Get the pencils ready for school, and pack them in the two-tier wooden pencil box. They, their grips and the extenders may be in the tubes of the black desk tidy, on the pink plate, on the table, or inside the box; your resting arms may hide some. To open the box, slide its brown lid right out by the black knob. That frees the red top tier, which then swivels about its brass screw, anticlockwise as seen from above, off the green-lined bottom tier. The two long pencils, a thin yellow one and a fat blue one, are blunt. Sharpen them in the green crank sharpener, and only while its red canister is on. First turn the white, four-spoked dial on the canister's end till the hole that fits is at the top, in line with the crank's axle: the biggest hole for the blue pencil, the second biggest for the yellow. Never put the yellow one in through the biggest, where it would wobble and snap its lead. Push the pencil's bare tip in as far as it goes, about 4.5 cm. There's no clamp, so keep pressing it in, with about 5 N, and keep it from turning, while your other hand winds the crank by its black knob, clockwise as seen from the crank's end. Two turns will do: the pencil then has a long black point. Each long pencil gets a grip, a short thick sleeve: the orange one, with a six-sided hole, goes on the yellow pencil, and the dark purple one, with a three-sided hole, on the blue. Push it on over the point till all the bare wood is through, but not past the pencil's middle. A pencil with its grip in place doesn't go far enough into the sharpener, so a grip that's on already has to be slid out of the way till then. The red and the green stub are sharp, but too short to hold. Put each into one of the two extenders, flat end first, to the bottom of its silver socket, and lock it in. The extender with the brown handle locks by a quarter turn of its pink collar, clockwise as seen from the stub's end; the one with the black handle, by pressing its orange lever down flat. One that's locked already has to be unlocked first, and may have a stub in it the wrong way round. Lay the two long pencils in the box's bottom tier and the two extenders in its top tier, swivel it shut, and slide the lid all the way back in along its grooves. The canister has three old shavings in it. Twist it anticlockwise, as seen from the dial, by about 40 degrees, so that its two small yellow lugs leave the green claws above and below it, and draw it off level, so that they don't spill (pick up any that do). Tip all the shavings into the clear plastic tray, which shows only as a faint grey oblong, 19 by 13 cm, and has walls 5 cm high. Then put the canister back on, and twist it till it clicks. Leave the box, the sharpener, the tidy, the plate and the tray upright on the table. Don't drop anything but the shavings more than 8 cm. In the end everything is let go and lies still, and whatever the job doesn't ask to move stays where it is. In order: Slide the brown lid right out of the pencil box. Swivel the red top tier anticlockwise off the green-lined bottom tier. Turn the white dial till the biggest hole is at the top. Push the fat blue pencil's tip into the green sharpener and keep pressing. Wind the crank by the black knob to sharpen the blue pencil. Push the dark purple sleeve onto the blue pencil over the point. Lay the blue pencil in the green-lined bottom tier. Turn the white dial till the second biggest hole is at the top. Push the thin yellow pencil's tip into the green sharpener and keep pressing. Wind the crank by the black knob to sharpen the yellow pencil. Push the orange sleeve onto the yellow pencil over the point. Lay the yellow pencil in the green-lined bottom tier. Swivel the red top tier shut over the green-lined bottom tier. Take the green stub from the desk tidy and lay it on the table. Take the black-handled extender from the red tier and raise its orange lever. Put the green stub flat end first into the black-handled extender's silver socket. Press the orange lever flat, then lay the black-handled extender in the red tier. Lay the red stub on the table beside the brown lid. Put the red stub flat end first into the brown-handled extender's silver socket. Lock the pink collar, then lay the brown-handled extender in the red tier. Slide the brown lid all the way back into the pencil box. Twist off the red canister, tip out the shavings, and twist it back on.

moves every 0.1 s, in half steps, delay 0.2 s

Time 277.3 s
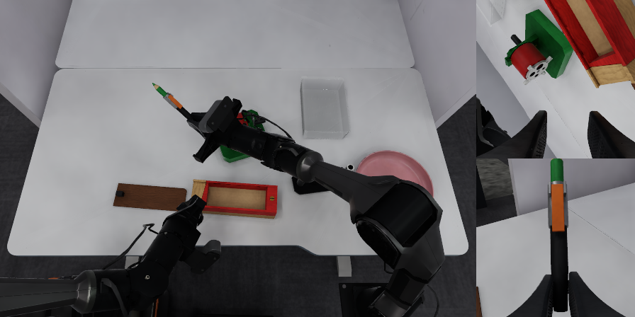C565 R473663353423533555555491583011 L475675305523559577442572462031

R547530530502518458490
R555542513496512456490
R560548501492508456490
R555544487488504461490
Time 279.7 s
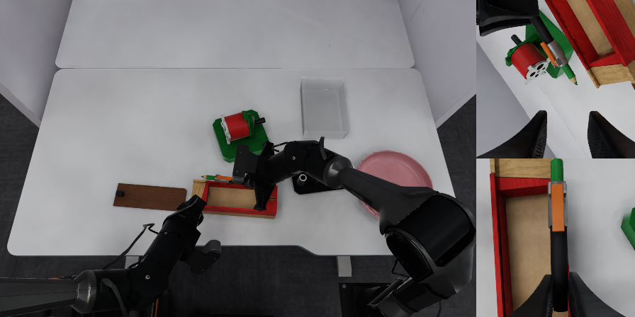C565 R505694320455589506514501599011 L475675305523559577442572462031

R516504467490494498490
R515504469490494498490
R515504471490494498490
R513504471490496498490
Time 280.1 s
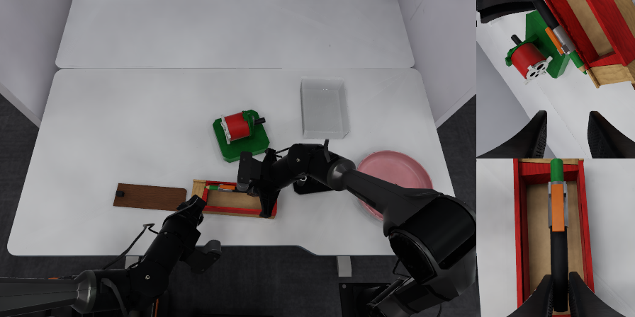C565 R507695316456590501510505599011 L475675305523559577442572462031

R513504471492496498490
R513504471492496500490
R511502477494496500490
R509500482494498500490
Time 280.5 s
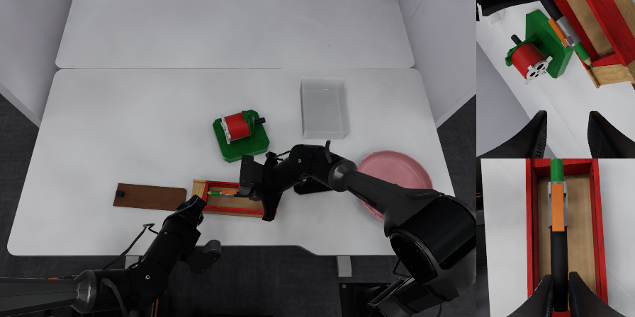C565 R508695313456590497508507599011 L475675305523559577442572462031

R507498486
R507498486
R507498488
R507498488
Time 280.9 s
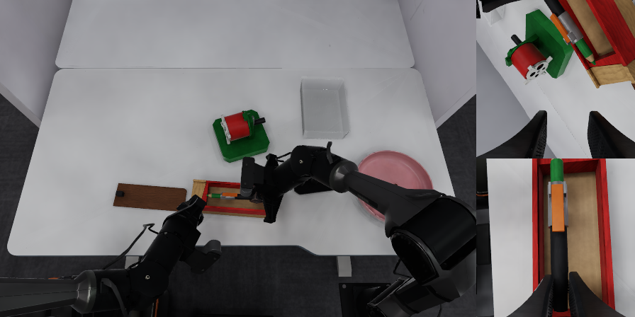C565 R508695313456590496507508599011 L475675305523559577442572462031

R506500490
R504500494
hold
hold
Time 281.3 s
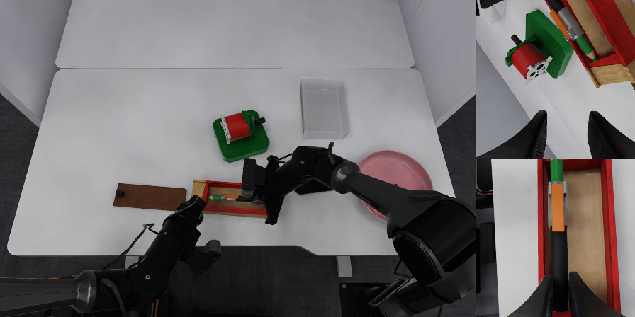C565 R509695311456590494507510599011 L475675305523559577442572462031

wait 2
R500510500
R500518500
R500532500
R500540502
R500542506
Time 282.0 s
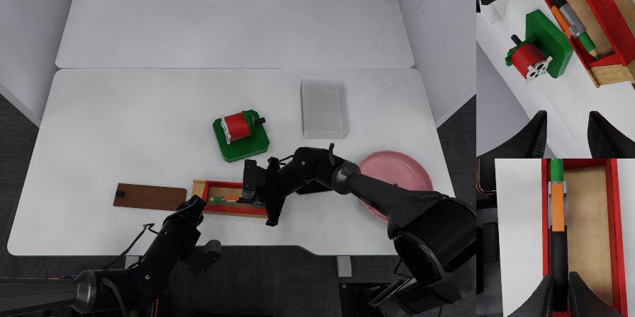C565 R509696310455589493507511599011 L475675305523559577442572462031

R500530506
R500524506
R500524506
R500526506
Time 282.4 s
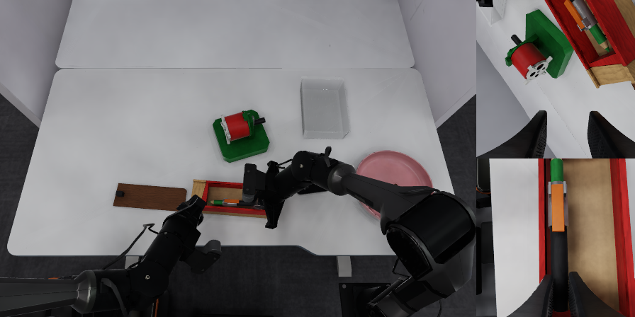C565 R509701310455589494507511599011 L475675305523559577442572462031

R500528504
R500522504
R500520504
R500522504
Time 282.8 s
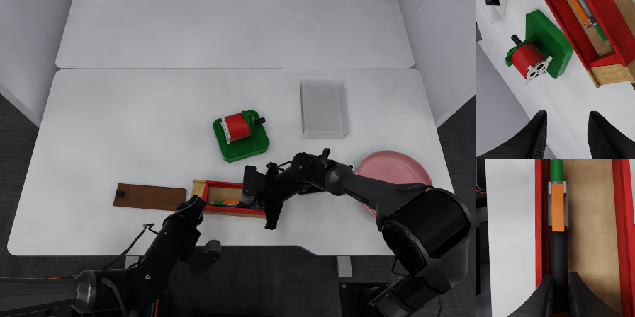C565 R509704310455589494508511599011 L475675305523559577442572462031

R502518504500500498514
R502514504502500498505
R502512502
R502512498
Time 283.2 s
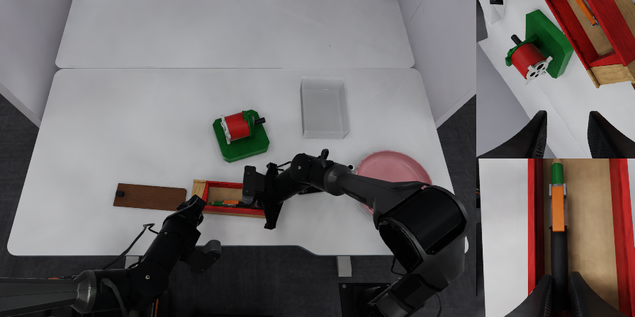C565 R509705311455589495508510599019 L475675305523559577442572462031

R500510500
R500510500
R500508500
R500506500
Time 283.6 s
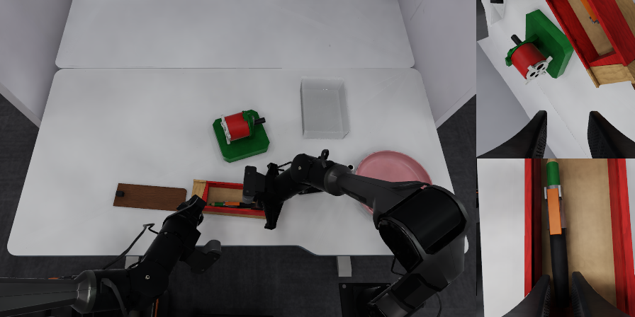C565 R509706311455589495509510599016 L475675305523559577442572462031

hold
hold
hold
R500492498
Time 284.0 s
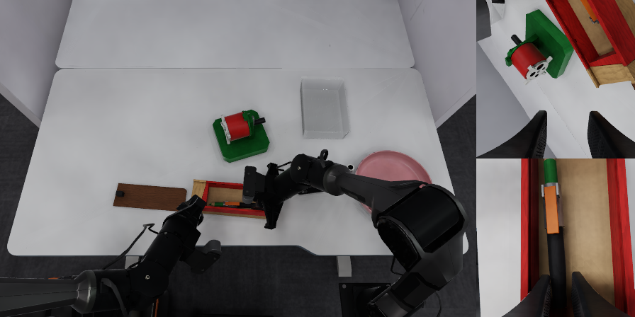C565 R509706311456590495508509599016 L475675305523559577442572462031

R500482498
R510462504500496496500
R516442507502494494500
R537432520507488484500
R555432529509482476500
R572442537513480469506
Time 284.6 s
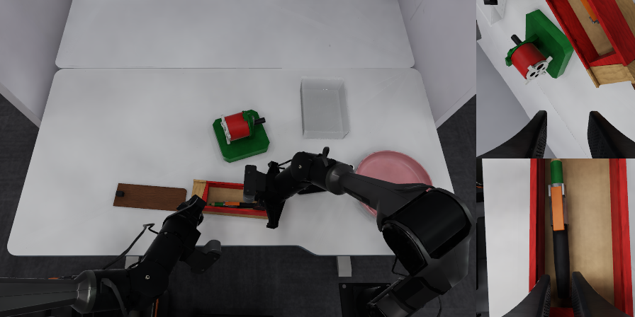C565 R511700311459591494505509599016 L475675305523559577442572462031

R582450538512478465506
R561464529509484474500
R564470533511484473500
R572472537513480469500
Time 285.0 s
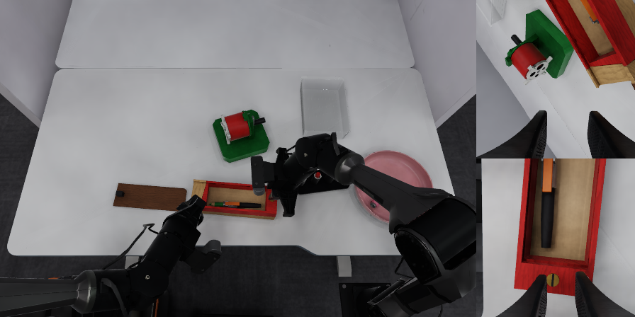C565 R522694316476597494493504600021 L475675305523559577442572462031

R556474531511486477500
R562480533511484473505
R570486537513480469505
R580494542514476465500
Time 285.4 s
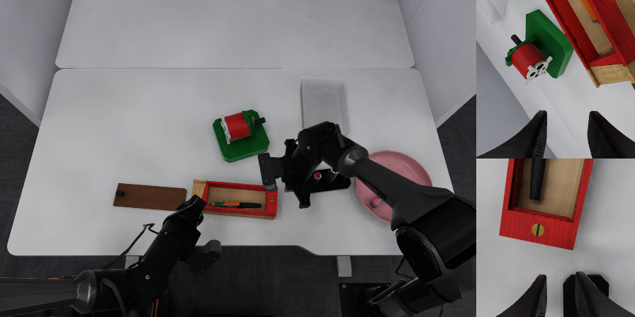C565 R531692320489599496485502599024 L475675305523559577442572462031

R580502542512478465500
R566504535509482472500
R553504529507486478500
R545504526507488482500
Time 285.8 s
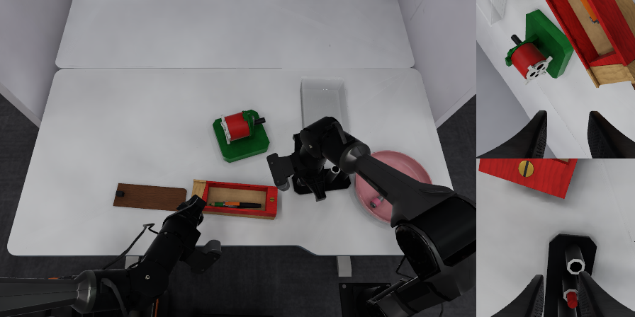C565 R542693325507600502472500596026 L475675305523559577442572462031

R541504524507490484500
R535504520507492486500
R531504517505492488500
R525504515504494490500
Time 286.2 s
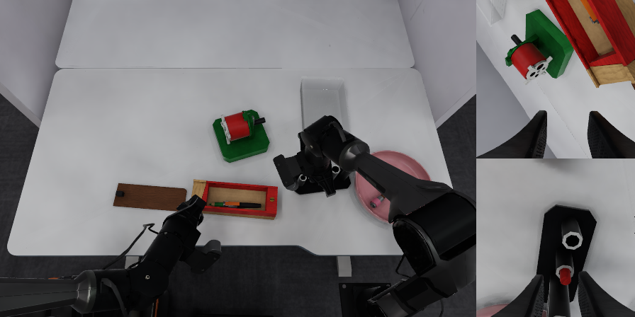C565 R548694328515599505466500594026 L475675305523559577442572462031

R523504513504496490500
R525504513504496490500
R525504513506496490500
R523502513506496492500
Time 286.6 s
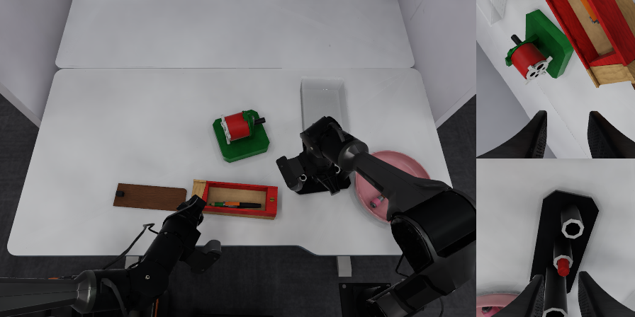C565 R550695329519598507463501593026 L475675305523559577442572462031

R516500509504498494500
R512498507
R510498506
R508498506
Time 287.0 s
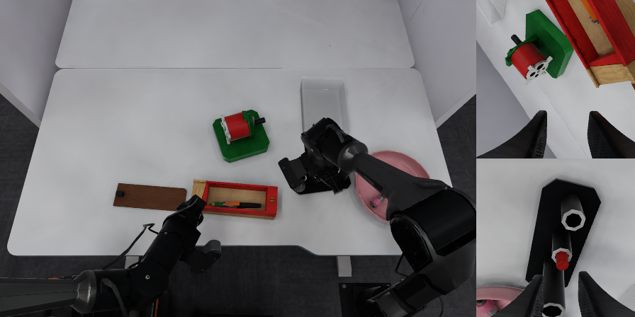C565 R552696330521597509461500592026 L475675305523559577442572462031

R508498506
R508498506
R504498504
hold
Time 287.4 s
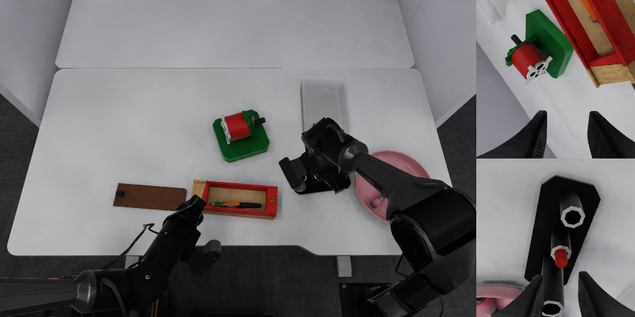C565 R553696331522597509461500592026 L475675305523559577442572462031

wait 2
R498504500
R496512500498500500500
R494522498498500498500
R494526498496500498500
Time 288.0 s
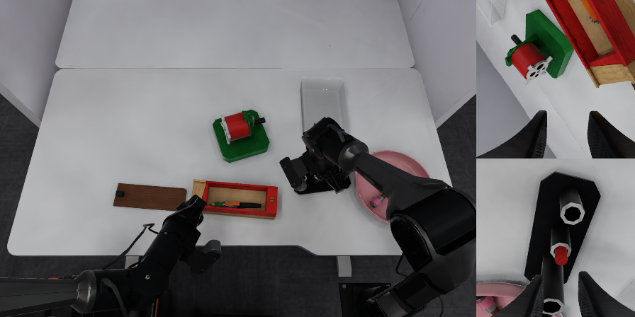C565 R553696331523597509461501592026 L475675305523559577442572462030

R496524498
R498522498
R498520498
R498520496498498498500
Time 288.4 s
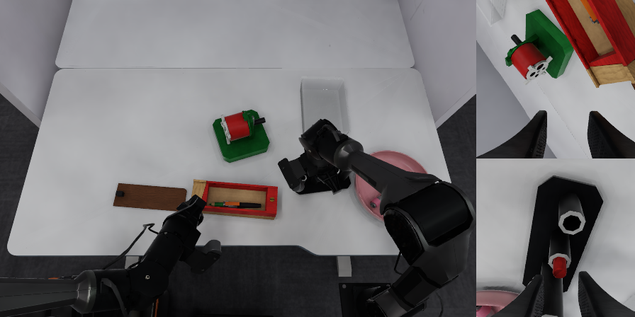C565 R553700331523597508462502592026 L475675305523559577442572462030

R498516496
R498514496
R498512496
R498510496
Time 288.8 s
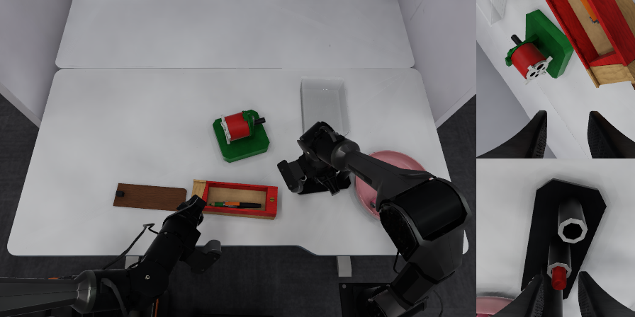C565 R553703331524597507462503592026 L475675305523559577442572462030

R498506496
R498504496500498500494
R498502496500498500494
R498502496500500500488
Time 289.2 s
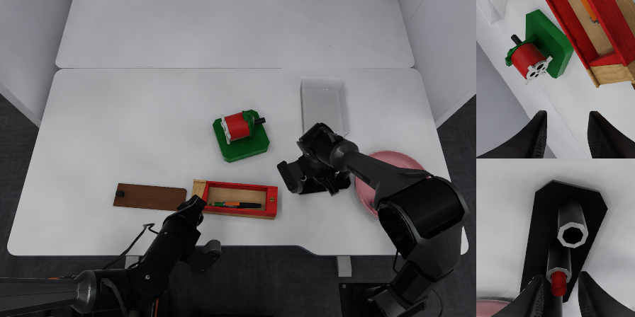C565 R553704332524597507462502592023 L475675305523559577442572462030

R498500496500500500488
R498500498500500500491
R498500498500498500493
R498500498500500500495
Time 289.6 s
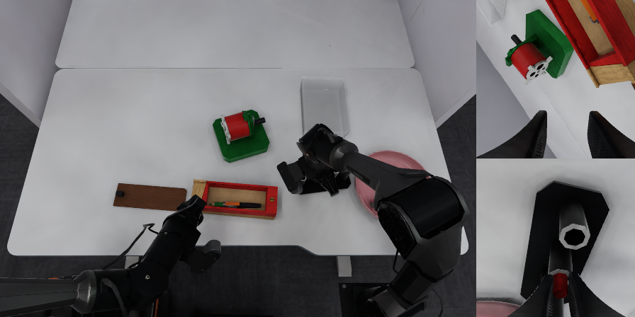C565 R553704331524597507462503592010 L475675305523559577442572462030

R498500498500500500495
R498500498500500500504
hold
hold
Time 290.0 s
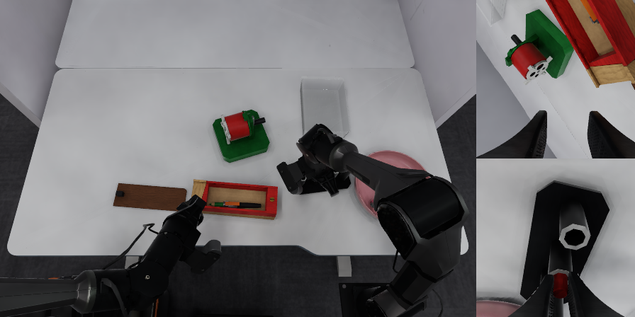C565 R553704331524597508461502592010 L475675305523559577442572462030

hold
R498492498
R498486498
R500462498
R500440498
R502420500
R502410502
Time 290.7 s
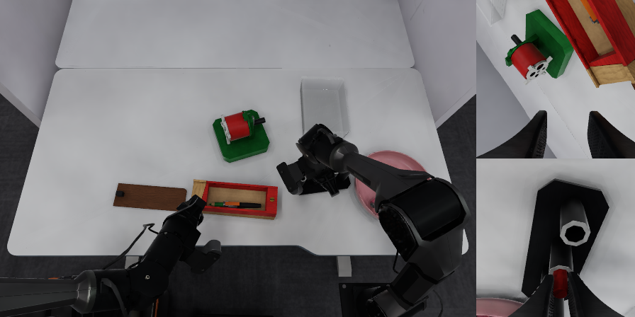C565 R553701331525597508461503592010 L475675305523559577442572462030

R494420506500500504500
R486432509502502506500
R461448522507504514500
R440458535509506522500
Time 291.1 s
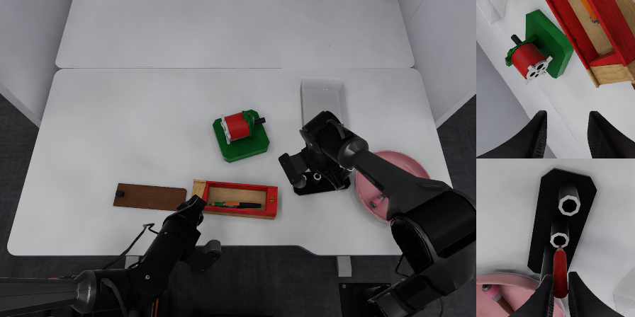C565 R552689331524597508462502592010 L475675305523559577442572462030

R445470533509506520500
R442478535509508522500
R434482541511510521500
R424480550513510525500
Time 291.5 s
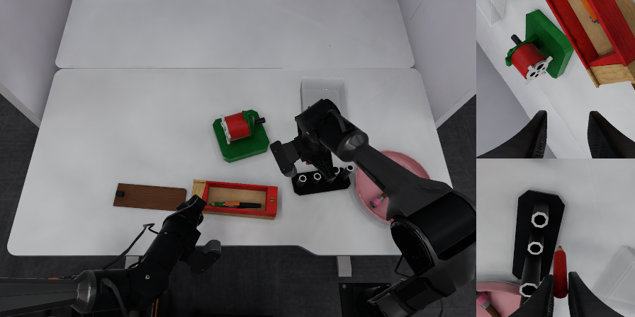C565 R543684336514598512464494593010 L475675305523559577442572462030

R442484539511508521500
R442482539511508521500
R434480543513510523500
R422476552515512527500
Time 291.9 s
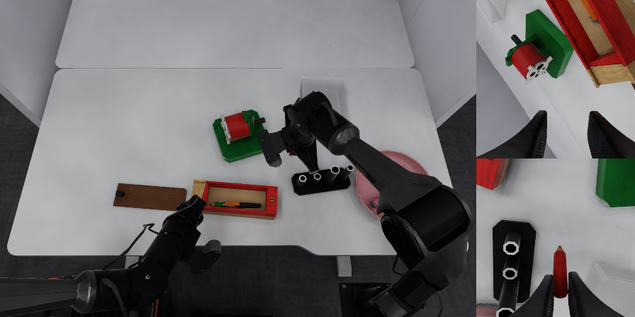C565 R533682341505598517469486594010 L475675305523559577442572462030

R442480539511510521500
R442478539511510523500
R436474543513512525500
R426470552515514529500
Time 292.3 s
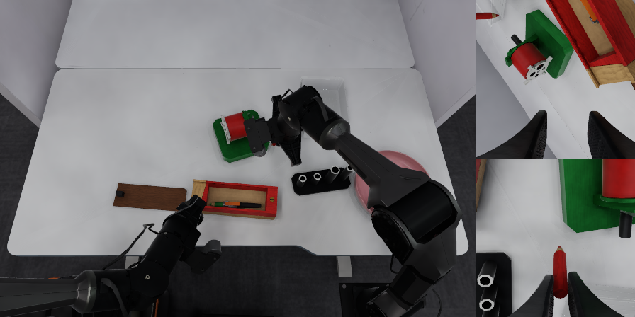C565 R523680346495597522476477594010 L475675305523559577442572462030

R420466554516514531500
R418464554516514531500
R422464550515514529500
R422462550516516531500
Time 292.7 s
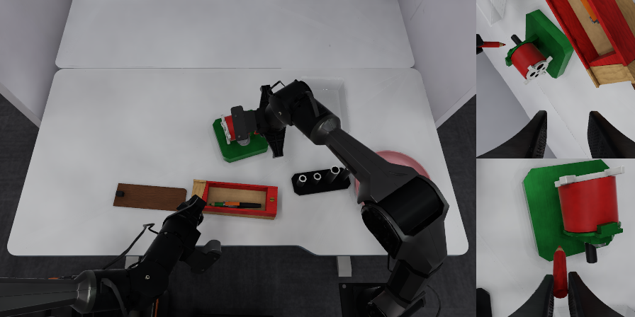C565 R511677353483594530486468594010 L475675305523559577442572462030

R422460550516516533500
R430462547514516531500
R428460547514516533500
R426456550514518535500
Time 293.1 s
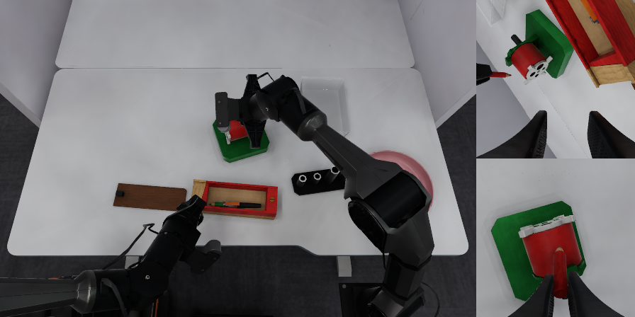C565 R499674360472588538499460592010 L475675305523559577442572462030

R434458543514516531500
R434456543514516533500
R430454545514518537500
R442458541512514531500
